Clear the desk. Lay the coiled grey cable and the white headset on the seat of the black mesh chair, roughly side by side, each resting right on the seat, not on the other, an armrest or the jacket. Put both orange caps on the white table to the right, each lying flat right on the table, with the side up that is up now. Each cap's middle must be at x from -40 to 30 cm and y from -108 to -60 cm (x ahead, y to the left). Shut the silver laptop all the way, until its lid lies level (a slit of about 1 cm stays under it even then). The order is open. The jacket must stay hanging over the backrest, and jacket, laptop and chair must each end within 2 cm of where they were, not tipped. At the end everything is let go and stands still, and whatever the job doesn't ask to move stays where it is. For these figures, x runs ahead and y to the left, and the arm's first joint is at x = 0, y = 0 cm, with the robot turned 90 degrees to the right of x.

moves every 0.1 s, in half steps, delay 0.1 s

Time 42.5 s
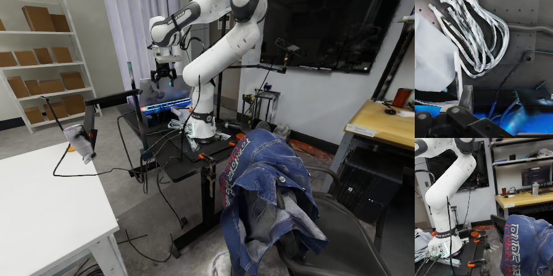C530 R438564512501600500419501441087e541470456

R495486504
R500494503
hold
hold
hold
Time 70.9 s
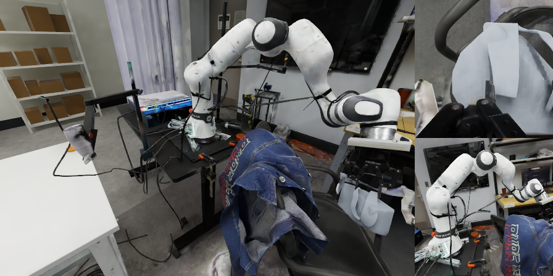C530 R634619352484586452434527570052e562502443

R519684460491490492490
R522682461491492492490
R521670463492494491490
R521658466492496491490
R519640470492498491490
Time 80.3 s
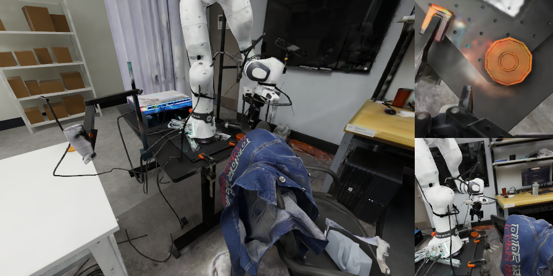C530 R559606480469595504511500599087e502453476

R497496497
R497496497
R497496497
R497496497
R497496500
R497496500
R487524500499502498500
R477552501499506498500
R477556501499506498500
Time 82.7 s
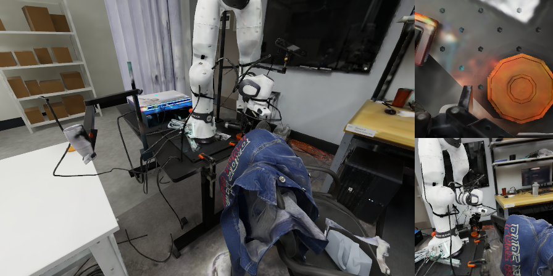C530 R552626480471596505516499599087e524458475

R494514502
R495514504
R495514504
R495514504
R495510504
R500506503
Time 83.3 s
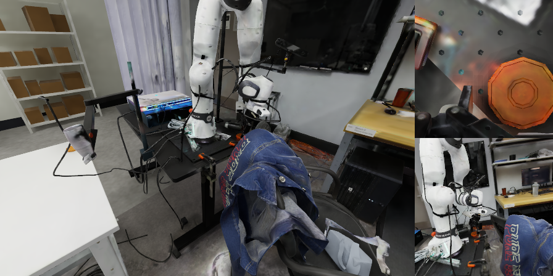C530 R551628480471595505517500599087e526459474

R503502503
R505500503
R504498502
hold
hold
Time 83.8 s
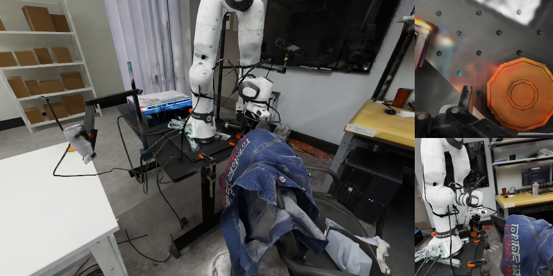C530 R551629481470595505517500598087e527460474

hold
hold
R498498501498500501460
R500498500498500501460
R499498498501500502460
R499498496501498502460
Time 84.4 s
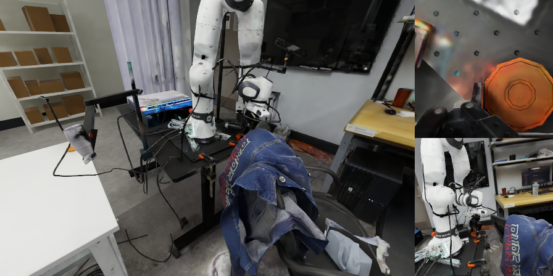C530 R551629481470595505517500598066e527460475

R499498496501500502460
R499498496501500502460
R499498496501500502460
R499498496
hold
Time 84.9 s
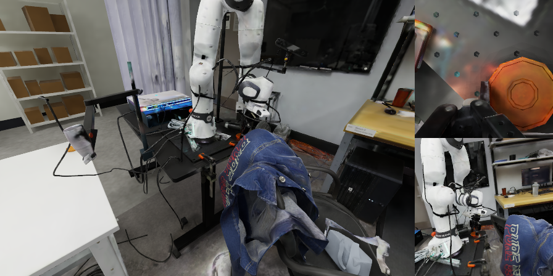C530 R551628481470595505518500598060e527460475

hold
hold
R506472498
R511446501
R523408496
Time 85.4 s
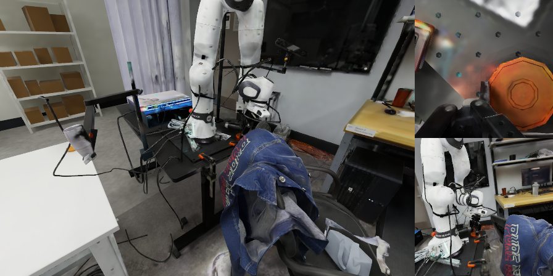C530 R551628481468595506517500598060e525459475

R533374490
R549344474498498494490
R559328458498496491490
R569326430495496491490
R577334408494496492490
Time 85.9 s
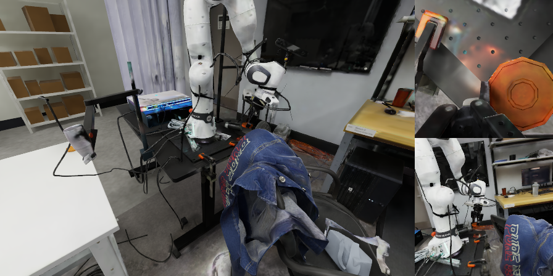C530 R559606479467594508517498598060e505454475

R559346384495506494490
R539356370495516497490
R503366358494530500490
R476370352494540500490
R451374353493546498490
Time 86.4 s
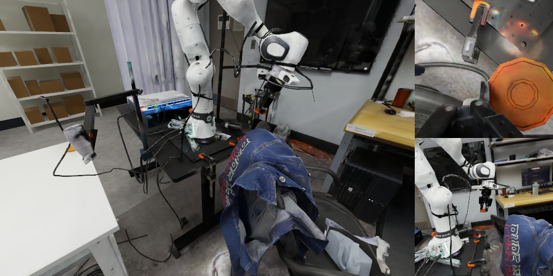C530 R568578458469594511527498596060e488453475

R436376354493552498490
R425380359493556498490
R417384363492560499490
R409390365490564501490
R401394369490568503490
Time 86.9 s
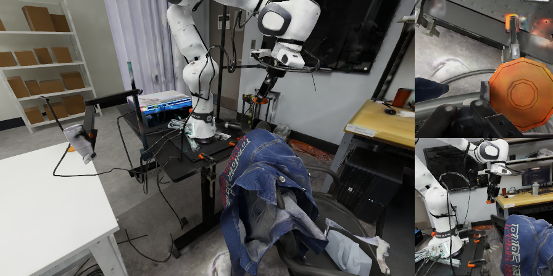C530 R555556431475594522558496582060e477455478

R388400380490572503490
R374404389491574505490
R359412405491578505490
R346416418491580505490
R335424436492580506490
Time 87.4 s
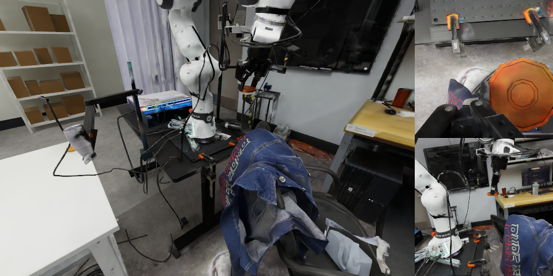C530 R533539409487594531588496548060e471456483

R328432447492582506490
R323440459492582506490
R320446467494582508490
R317452477494580508490
R315456484495580510490
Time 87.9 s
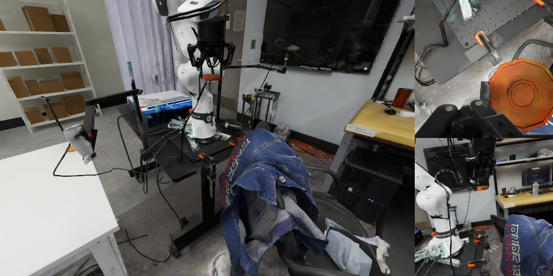C530 R499527400504594534600496499060e468459492

R316460491495578510490
R315464495498578510490
R317466501498576510490
R318470503501574510490
R329474503502570512490
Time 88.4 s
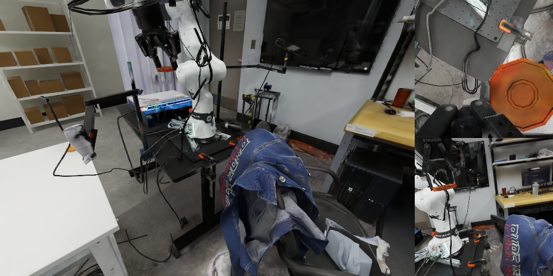C530 R464521400520594527588495452060e468461498

R338478501505564512490
R358484497506556513490
R371486497509550513490
R393490494510542512490
R408492491510536512490
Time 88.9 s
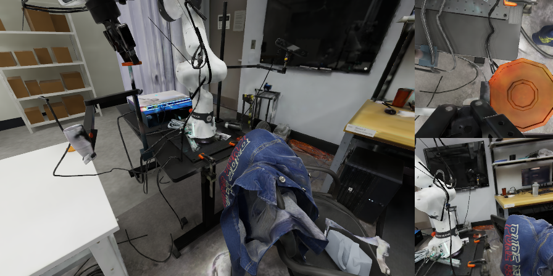C530 R437517403529594516566493425060e469460498

R440494488509526511490
R466494485509518511490
R484496485508512509490
R493496485506510508490
R494498487505508506490
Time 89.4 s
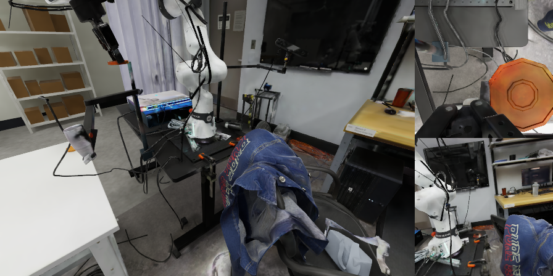C530 R428517404528595516558496418060e470459494

R495496488505508506490
R495498488504506505490
R498498491504504505490
R499498493
hold
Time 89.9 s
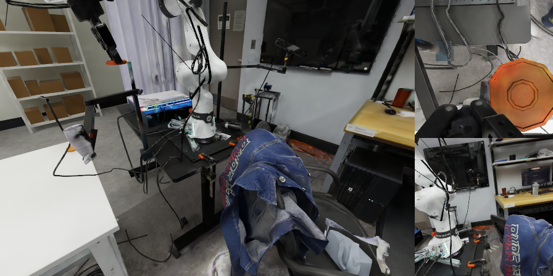C530 R427516402526595517555500417060e471458491

hold
hold
R501500504
hold
hold
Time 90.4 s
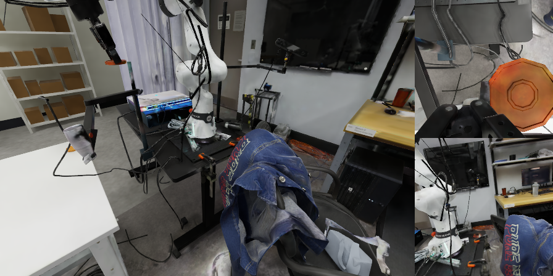C530 R427516402525595518554501416060e472457490

R504500502
R504500502
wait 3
R501500502e498502507
R494498500498504501490e504500505
R487496498498508507490e513496497
R475494492500516513490e525492489
R463492484500524518490e535486476
R449496478502530524490e542482459
R436504471508534528490e546480437
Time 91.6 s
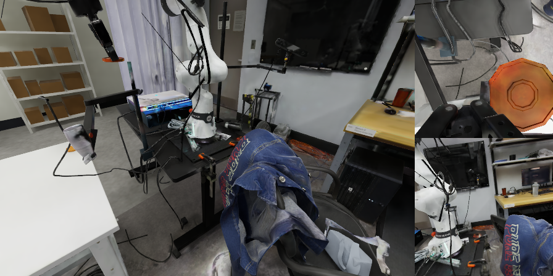C530 R424514402522596514549502413060e474457490

R423514468510538531490e546478416
R411524463513540531490e542480398
R398534461515544530490e532484383
R385546461516546528490e516490374
R374560463516546525490e498498368
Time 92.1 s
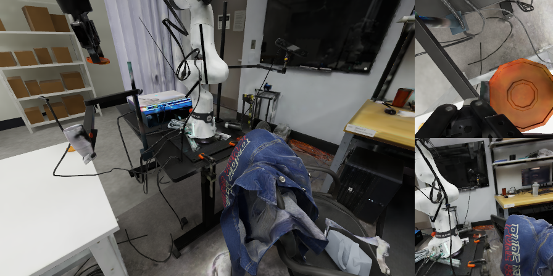C530 R412516399508599514526512404060e482454481

R363576469515548521490e476508368
R357594474513548518490e456516372
R351612485512548514490e436526381
R349628495509548511490e418536394
R349642505506550508490e399544410
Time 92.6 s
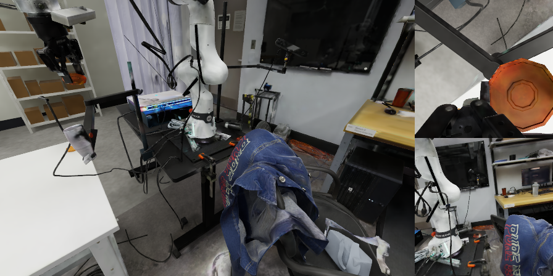C530 R390531397501598520495520402060e478455463

R353654515501550502490e382552430
R359662526496550498490e372560452
R365664533490550495490e364566474
R375662538486552493490e364570495
R385656540482552491490e367574516
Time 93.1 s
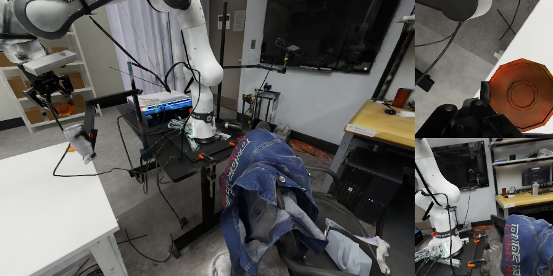C530 R366560404507598519464520409060e460463454

R393646541479552491490e374576534
R402636542477552491490e383576550
R409622541474552491490e393576562
R415608539472550492490e405574570
R421592536471550493490e419572574
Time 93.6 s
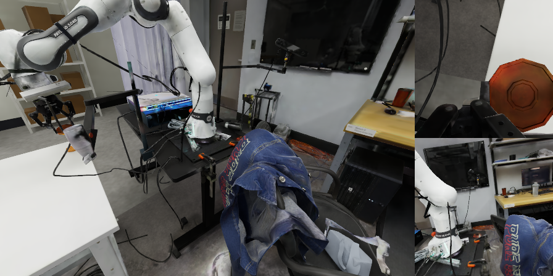C530 R349585415517599502437512423060e440474462

R425578532472546495490e430568575
R432564529473542496490e443562572
R440552522476538497490e454556566
R448542516479532497490e463550555
R458532507483526499490e471542543
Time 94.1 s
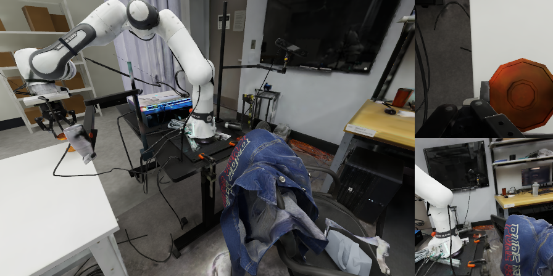C530 R338596425517597482419503442060e430483475

R467526499487518500490e478532527
R479520491492510499490e483524514
R487516488494506500490
R490514485
R491516487
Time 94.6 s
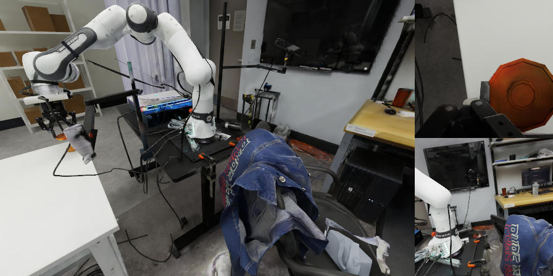C530 R334598426516595475414501448060e428486480

R492516491
R491518492
R492516494
R493514495
R495508497
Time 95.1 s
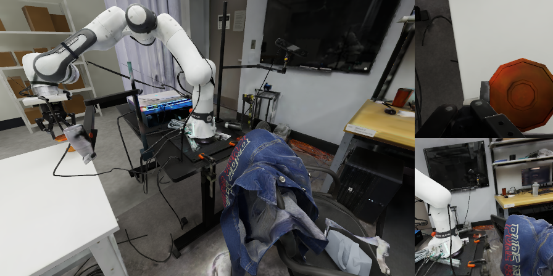C530 R334599425516595473414500450060e427487480

hold
hold
R500496500
R503496500
R504498502
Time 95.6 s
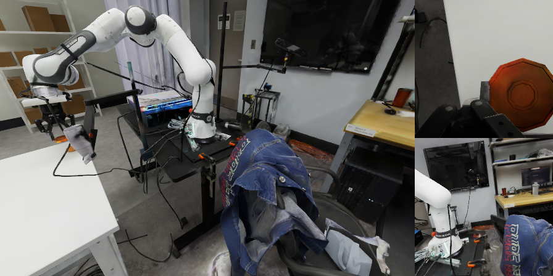C530 R333600425515595472413500450060e426489481

R504498505
R504498505
R504498505
R504498505
R504498505
R504522505
R504546505
R503580503
R498608501
R497618500
R496618498
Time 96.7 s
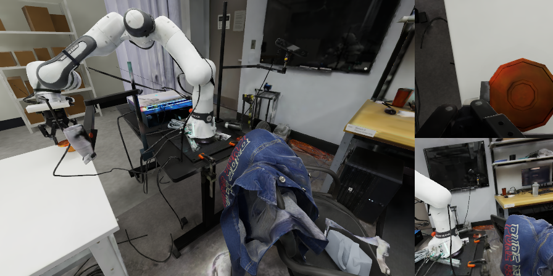C530 R334608425516595473413501451060e424492481

R493600498
R489584499
R486560499
R484546500
R484530500501496504490
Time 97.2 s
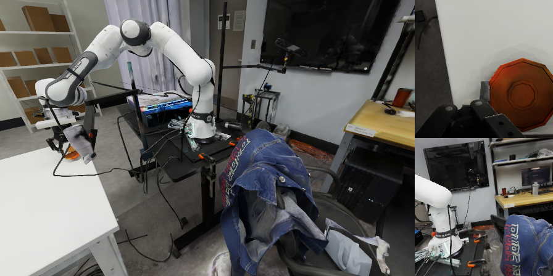C530 R335624425517595472413501451060e420500480

R486520502501496504490
R486514502501496504490
R486512502501496504490
R487512500503496503528
R488514502503496503528
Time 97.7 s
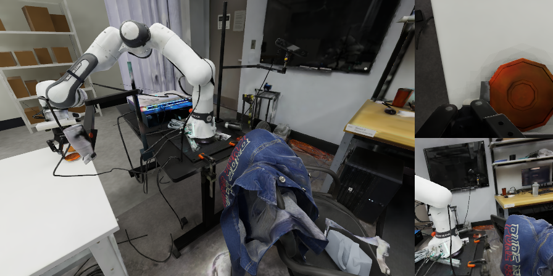C530 R335626425517595472413501451060e419501480

R492512499503496503528
R494510500500496503522
R494506500500498503509
hold
hold
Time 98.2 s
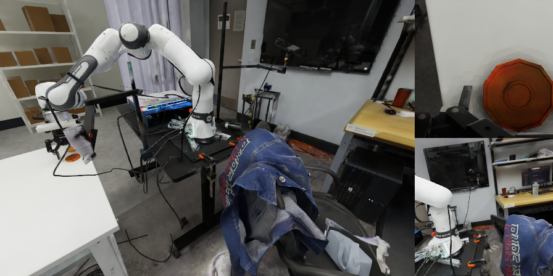C530 R333628425515595473413500450087e419502479

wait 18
R504472502
R504446502
R508408509
R516380518
R528350536502500496500
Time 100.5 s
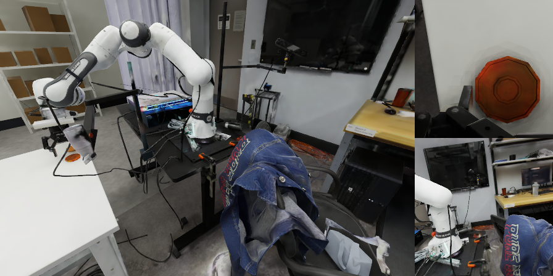C530 R331621425513596474414498449087e421499480

R538332551
R550326571502502496500
R559326584502500496500
R570338601502498496500
R579348611502496496500
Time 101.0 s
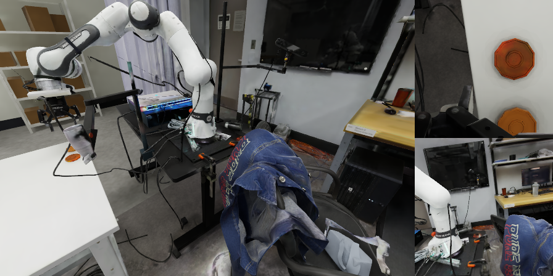C530 R334591435513596477414499448087e432482483

R590366621502494496500
R598378627500492494500e619408483
R610398632500488494500e617418474
R615410635500486494500
R623426635499484493500
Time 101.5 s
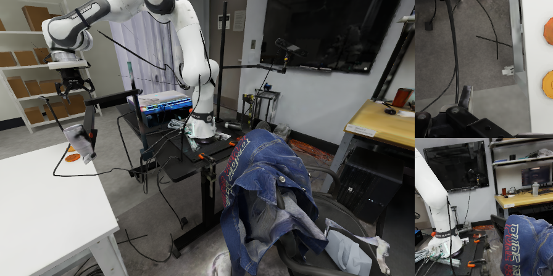C530 R348568460516597481418502443087e451466484

R627440634498484491500
R634462630496482493500
R639478626496480493500
R648502615496476493464
R653518606498474491464
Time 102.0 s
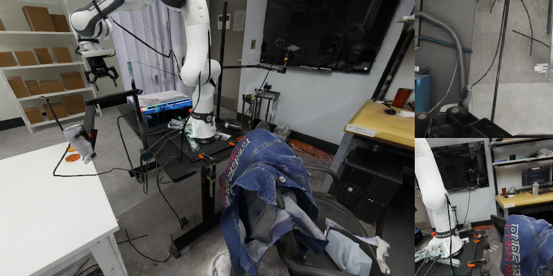C530 R370560488524596485426508433087e467457481

R658540596501472492464
R660554592503472492480
R656568585506470495500e576484485
R654578579506470498500e574488492
R655586570506468498500e576490496
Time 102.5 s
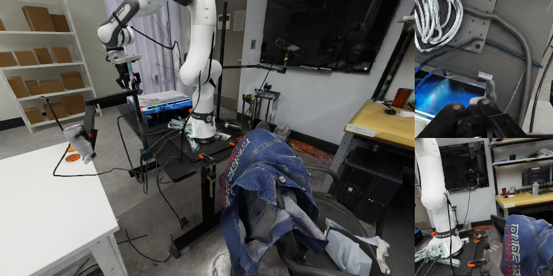C530 R398570508533594491439514422051e478454478

R657594561506466498500
R655596544506468500500
R650594535505468503500
R638590514505474506500
R628586496504478507500
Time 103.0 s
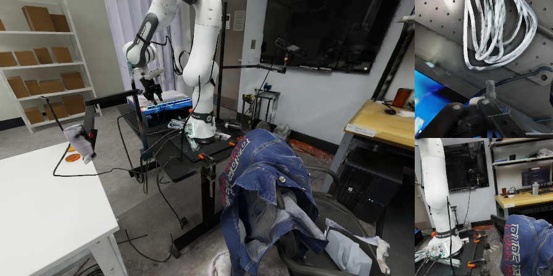C530 R427590520536593502456519412051e487453478

R606580486502484509500e549498503
R586576484501488510500e529500512
R562568486501494510500
R542562491501498507500
R525552495
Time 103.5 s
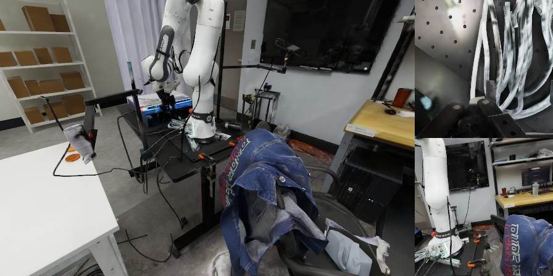C530 R446607518532594507465518408051e491453479

R515548503
R508534509
R505524515
R502514514502506499500
R499508517503506500500
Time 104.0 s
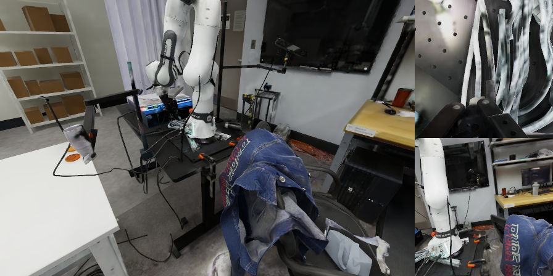C530 R449613516531595507466518408051e487453482

R499506517503506500500
R499506517
R499506514
R499506511
R497504508
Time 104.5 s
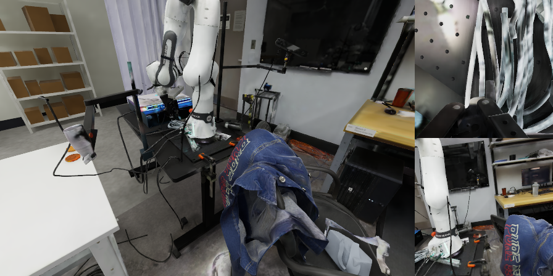C530 R449613517530595507464518408051e487453482

R498502504
hold
hold
hold
hold
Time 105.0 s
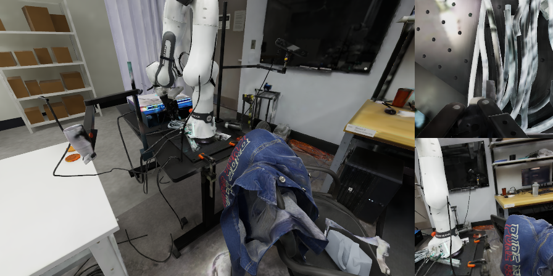C530 R449614518531595507464519409051e485454483

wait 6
R503506497
R509514498
R512522498
R517532499
R520536499
R518540500
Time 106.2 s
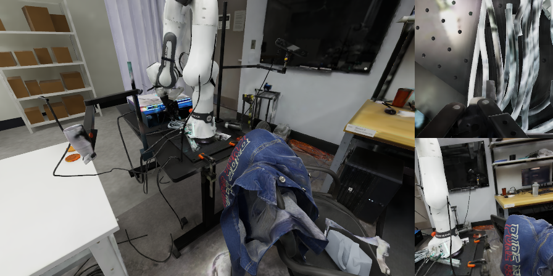C530 R449616519530595509464519409051e483454484

R516538500
R516536500
R513532502
R511528504
R510524505
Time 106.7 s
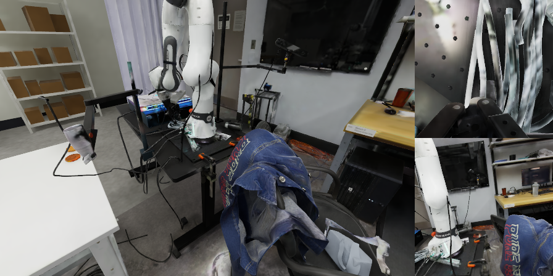C530 R451621518530595508464519409051e478455487

R508522506
R506520508
R505520509
R504518507e467510507
R504514507e470510505
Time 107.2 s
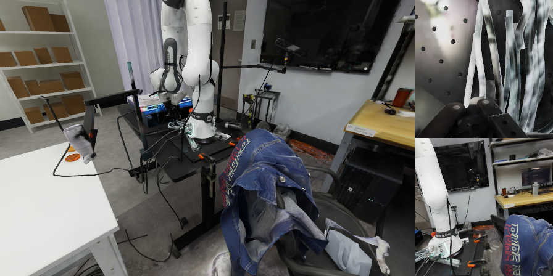C530 R452623518530595508464519409051e475456489

R501512504
R498510501
R498508501
R500508503
R500506503
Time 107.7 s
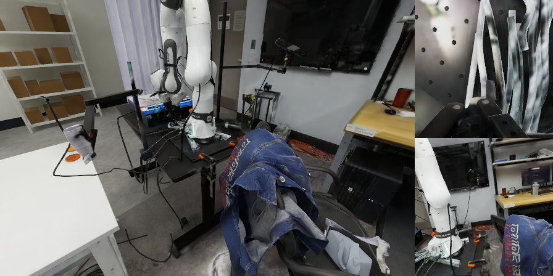C530 R453624519530595508464519409051e473457490

hold
hold
hold
hold
hold
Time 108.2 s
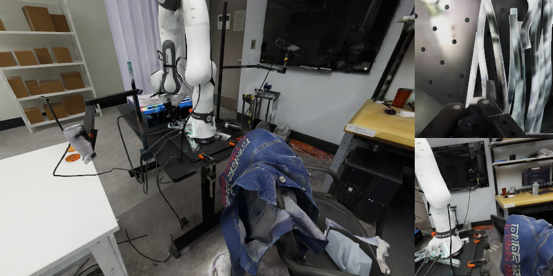C530 R453625519531595507464519409051e471458490

hold
hold
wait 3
R500498497500498500460
R500498497500498500460
R500498497500500500460
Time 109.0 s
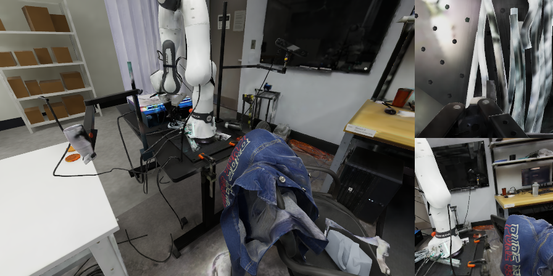C530 R453625519531595507464519409048e471458490

R500498497500500500460
R500498497500500500460
R500498497500500500460
hold
hold
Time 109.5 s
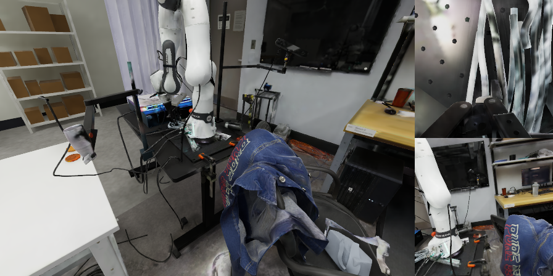C530 R453625519531595507464519409043e471458490

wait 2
R493492498
R486488499
R479484500
R470482502
R469468500
R472456498
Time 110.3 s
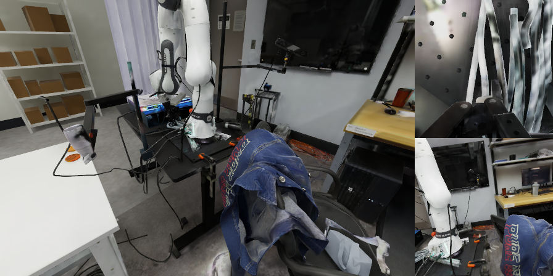C530 R451624519530595506464518409042e471457489

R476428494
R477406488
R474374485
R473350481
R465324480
